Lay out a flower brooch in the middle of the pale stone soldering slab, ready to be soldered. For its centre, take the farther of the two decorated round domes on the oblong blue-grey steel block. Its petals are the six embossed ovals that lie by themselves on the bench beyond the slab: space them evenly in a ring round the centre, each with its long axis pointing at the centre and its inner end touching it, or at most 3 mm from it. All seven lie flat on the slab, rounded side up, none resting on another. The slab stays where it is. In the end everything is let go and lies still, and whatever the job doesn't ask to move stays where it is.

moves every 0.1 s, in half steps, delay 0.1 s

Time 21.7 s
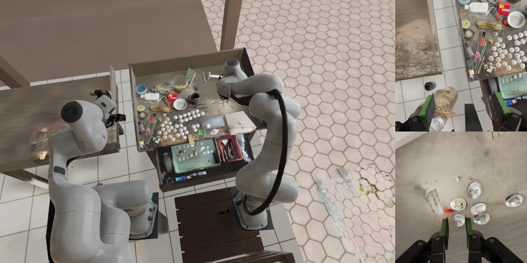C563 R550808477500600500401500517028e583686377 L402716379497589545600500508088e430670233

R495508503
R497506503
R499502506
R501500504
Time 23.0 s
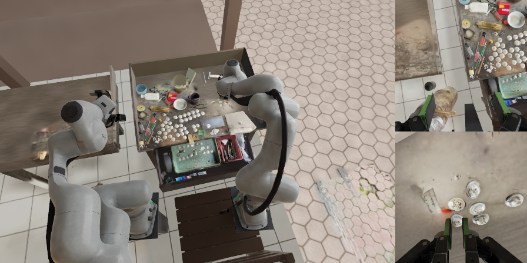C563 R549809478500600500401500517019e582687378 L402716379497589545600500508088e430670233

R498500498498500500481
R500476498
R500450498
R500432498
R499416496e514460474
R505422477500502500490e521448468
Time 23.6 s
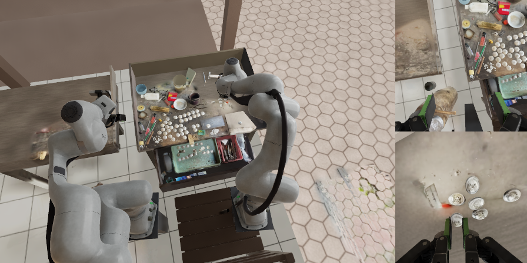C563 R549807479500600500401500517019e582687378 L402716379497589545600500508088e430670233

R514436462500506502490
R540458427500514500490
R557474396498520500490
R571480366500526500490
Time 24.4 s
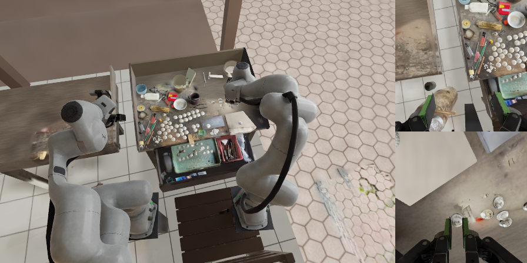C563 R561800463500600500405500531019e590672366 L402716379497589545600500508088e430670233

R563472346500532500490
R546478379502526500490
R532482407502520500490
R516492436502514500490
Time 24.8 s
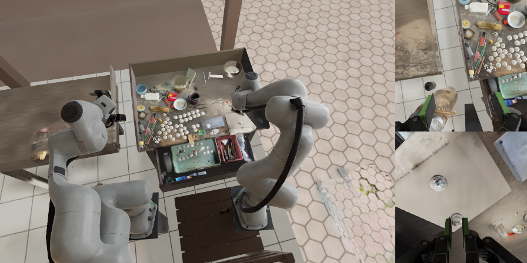C563 R572799443500600499411501545019e591660354 L402716379497589545600500508088e430670233

R507500458502510500490
R501506474502508500490
R502510480502506500490
R505512485502506500490
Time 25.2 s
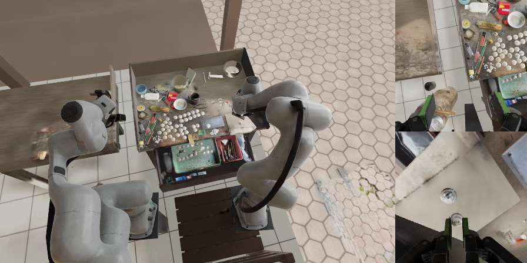C563 R573801438500600499412501548019e590658351 L402716379497589545600500508088e430670233

R504512489
R502510490
R502508492
R499504494
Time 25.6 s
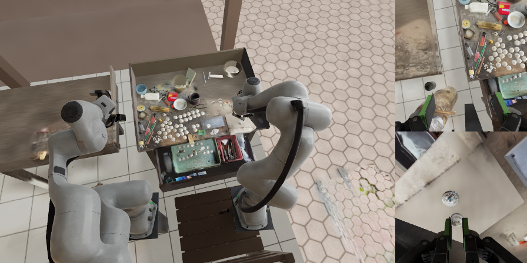C563 R573802437500600499413500549019e591659352 L402716379497589545600500508088e430670233

R501502494
R501502494
R502502492
R503500495
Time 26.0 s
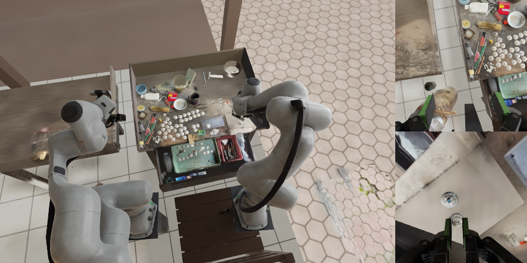C563 R573802437499600499413500550019e591659352 L402716379497589545600500508088e430670233

R503498497
R502496498
R502494498
R502494498
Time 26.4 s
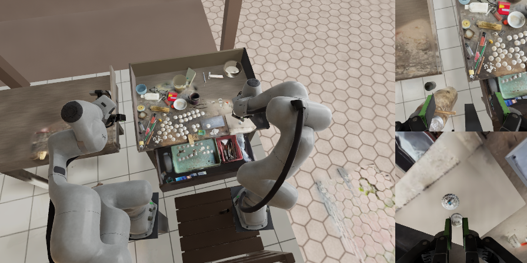C563 R573803436499600499413500550019e591659352 L402716379497589545600500508088e430670233

R502494498
R502494498
R503496497e497496495
R501502494e498496498
R502504492e498498498
R502504492e498498498
R501502494
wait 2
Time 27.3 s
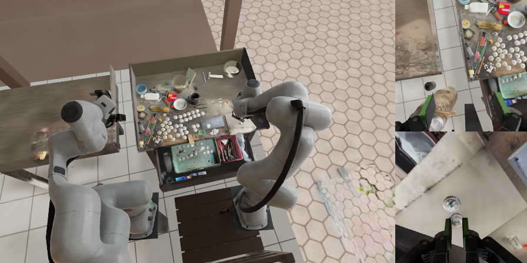C563 R573804435500600500413500550019e591659352 L402716379497589545600500508088e430670233

hold
R500498498502500500517
R500500498500500500517
R500500498500500500517
R500500500500500500509
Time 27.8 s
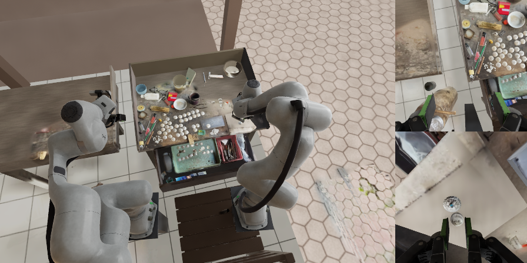C563 R573803435500600500413500550032e591658351 L402716379497589545600500508088e430670233

R503486505
R504470509
R508462512
R507456514
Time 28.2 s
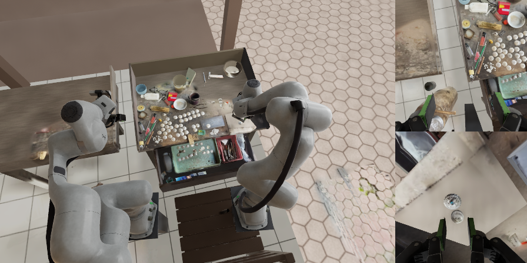C563 R574802436501600501413500550036e590658351 L402716379497589545600500508088e430670233

R488464518498508502500
R470472526495518505500
R430484549494540507500
R397492570494558507500
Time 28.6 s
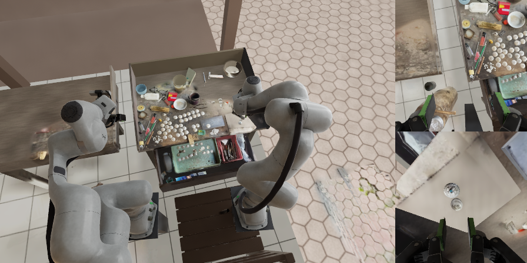C563 R575797438503600503415501552036e588656348 L402716379497589545600500508088e430670233

R363500596496576507500
R345514614496588509500
R338526625494594511500
R339536631493596513500
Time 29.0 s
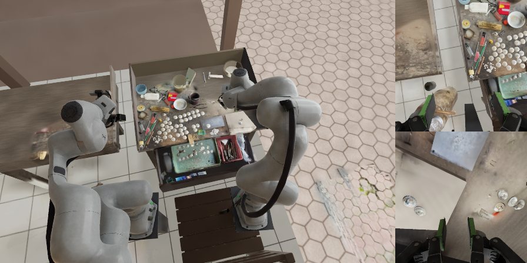C563 R556791450505600504443499582036e581659354 L402716379497589545600500508088e430670233

R357540623491588512500
R374542612491580512500
R408550589492562510500
R433556567492546510500
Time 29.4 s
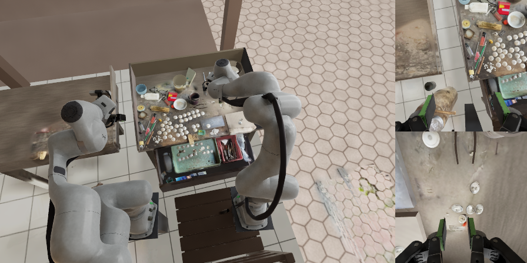C563 R535792466504600504484496599036e572669365 L402716379497589545600500508088e430670233

R460570543490528510500
R479578524490516508500
R487576514490508508500
R490570508490506508500
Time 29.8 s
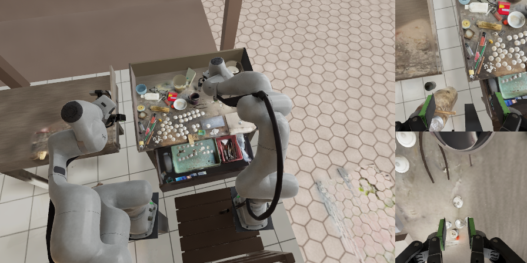C563 R530797471503600504498496600036e568676371 L402716379497589545600500508088e430670233

R488554510492504507500
R486542509494504507500
R486534509494502507500
R486530509494502507500
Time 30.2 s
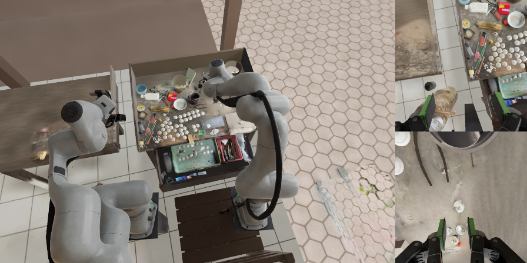C563 R530801471503600502499498600036e568679373 L402716379497589545600500508088e430670233

R488530508494502507500
R488532508494502507500
R489530506494502507500
R491524504495500505500
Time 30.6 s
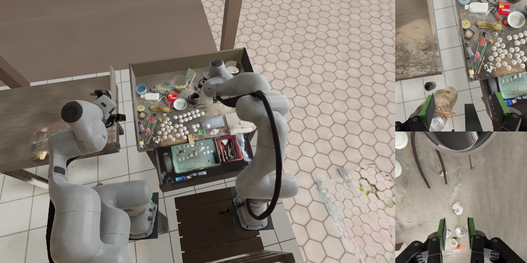C563 R529803472502600502500498600036e568680374 L402716379497589545600500508088e430670233

R493512503
hold
R498492498
R501490494
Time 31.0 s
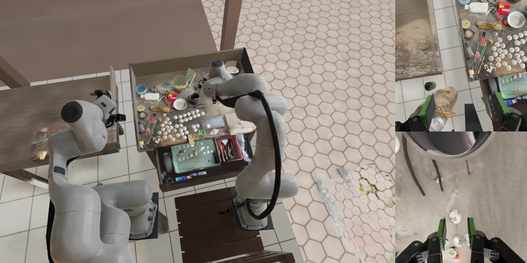C563 R528806473500600500501500600036e568683376 L402716379497589545600500508088e430670233

R503492495
R504494493
R504494493
R503494495
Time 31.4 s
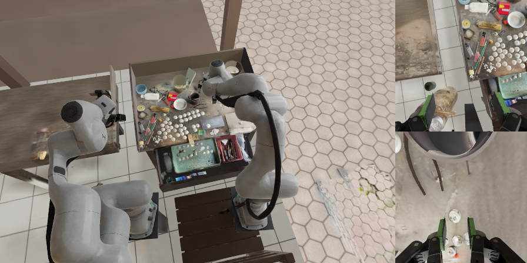C563 R528806473500600500500500600036e568683376 L402716379497589545600500508088e430670233

R501494494
R501494494
R501494494
R501496494
R501498494
R501500494
R501502494
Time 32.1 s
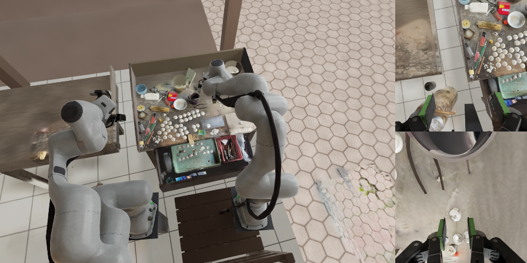C563 R528805473500600500500500600036e568683376 L402716379497589545600500508088e430670233

hold
hold
hold
hold
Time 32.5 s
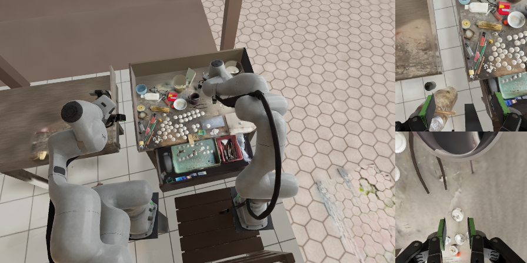C563 R528805472501600499500501600036e568683375 L402716379497589545600500508088e430670233

hold
R502506502
R500514502502498500500
R498518502
R497522503
R499520504
R500520508
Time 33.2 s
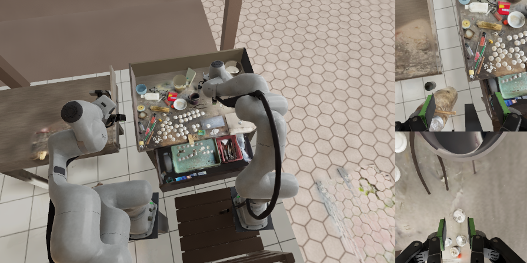C563 R528806471500600499499501600036e568683375 L402716379497589545600500508088e430670233

R500520510
R500520510
R500520510
R501520513
R501520513
R501520513
R501518513502498500464
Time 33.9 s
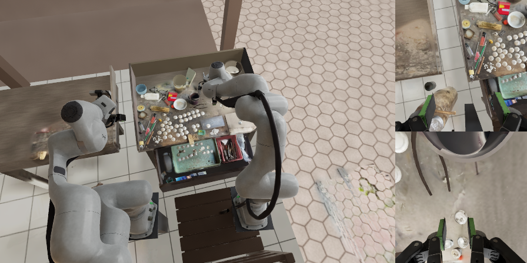C563 R528807471500600499499501600036e568683375 L402716379497589545600500508088e430670233

R501516513502498500464
R501512513500498500466
R502506511500498498481
R502506511500500498481
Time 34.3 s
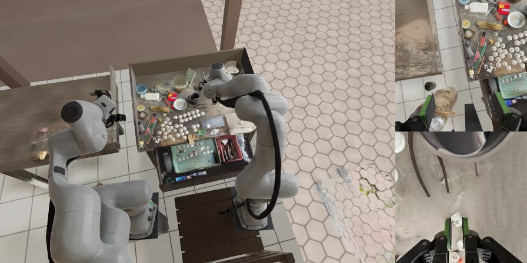C563 R528808471499600500499500600019e568683376 L402716379497589545600500508088e430670233

R501506506500500498481
R501480504
R502456500
R502436498
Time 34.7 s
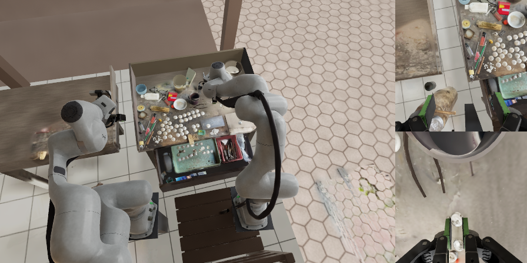C563 R528808472499600500499500600019e568684376 L402716379497589545600500508088e430670233

R501420494498500498483
R511424478498500498489
R522430462
R553446432
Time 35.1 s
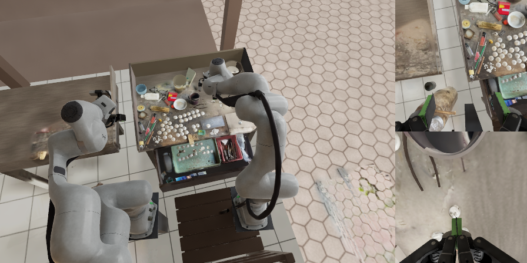C563 R529803475500600501499499600000e568683375 L402716379497589545600500508088e430670233

R582460403
R610468376
R624468357
R631468346
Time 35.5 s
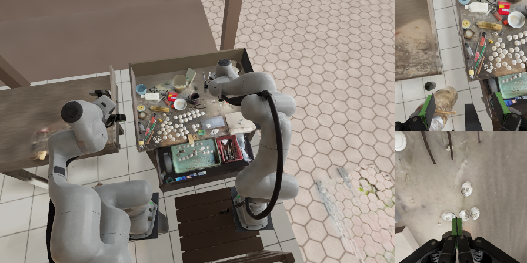C563 R541800468501600500498500600000e573675370 L402716379497589545600500508088e430670233

R631464338
R627464337
R624464338
R611466352
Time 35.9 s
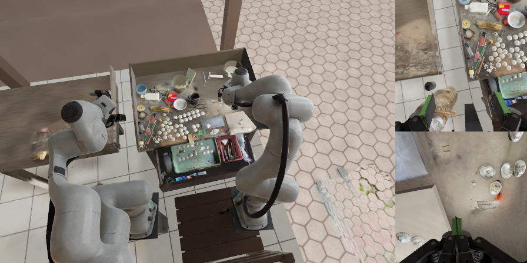C563 R562800451501600500498500600000e581663360 L402716379497589545600500508088e430670233

R598468363
R570472390
R547478412502506502500
R521486439502506502500
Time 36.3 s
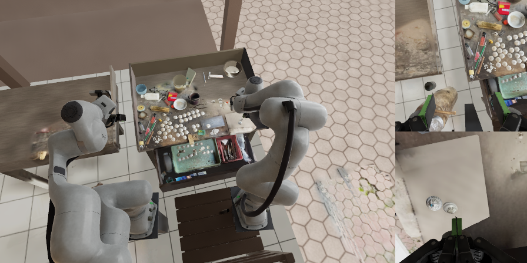C563 R578800436501600499498501600000e585656350 L402716379497589545600500508088e430670233

R505496456
R496502469
R496506472
R497506477
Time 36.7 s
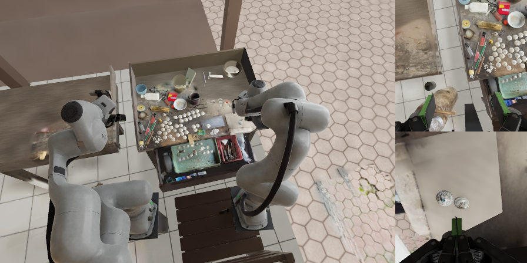C563 R580801432500600499498501600000e585655348 L402716379497589545600500508088e430670233

R498508479
R500504482
R501502484
R503498484
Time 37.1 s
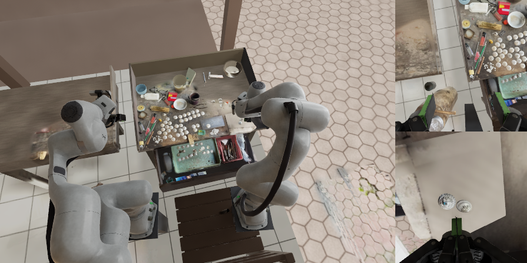C563 R579803431499600499498501600000e586656349 L402716379497589545600500508088e430670233

R503496484
R503494484
R503494484
R501494484
R501492486
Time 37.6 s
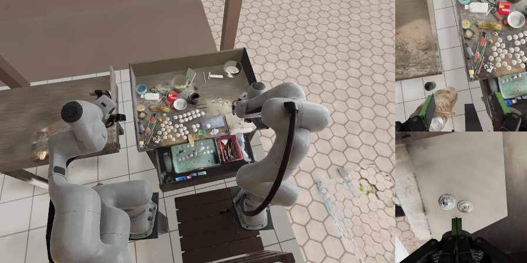C563 R580803431499600500498500600000e586656349 L402716379497589545600500508088e430670233

R500490490
R499486494
R501486496
R499488496
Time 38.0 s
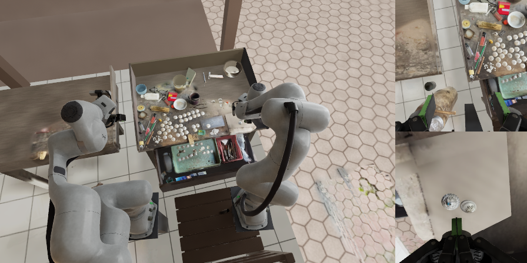C563 R580804430499600500499500600000e586656348 L402716379497589545600500508088e430670233

R498494498
R497498497
hold
hold
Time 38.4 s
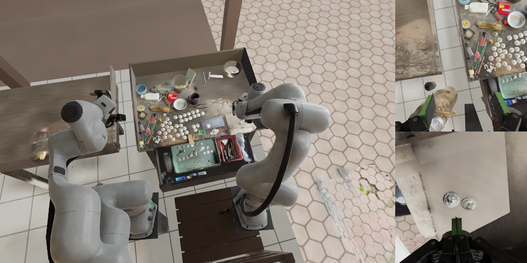C563 R580802429500600501500499600000e585654347 L402716379497589545600500508088e430670233

hold
hold
hold
R502490500498500500536
R500478502500500500536
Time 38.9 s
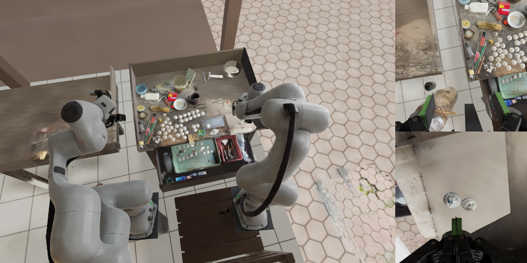C563 R580802429500600500500500600001e585654347 L402716379497589545600500508088e430670233

R501468504500498500534
R499462504500498500522
R487466514500498500511
R472472525
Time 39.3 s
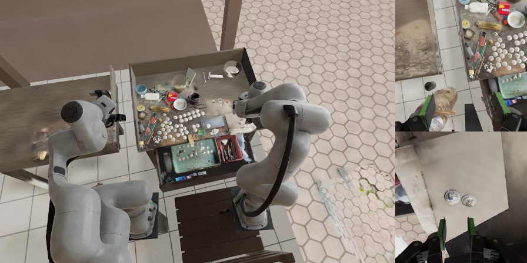C563 R580799429500600500502500600036e584653345 L402716379497589545600500508088e430670233

R442482551500500500500
R417490574500504500500
R389498601500510502500
R372510620500512502500
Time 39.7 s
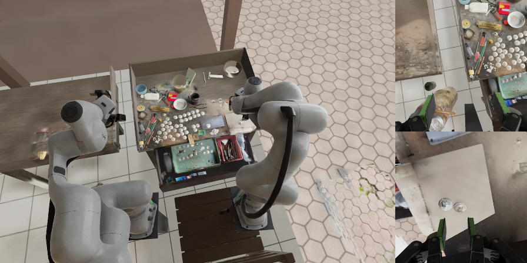C563 R572794434501600501504499600036e581653345 L402716379497589545600500508088e430670233

R367522633498512502500
R370530640498512502500
R377534646498512500500
R383536649498514498500
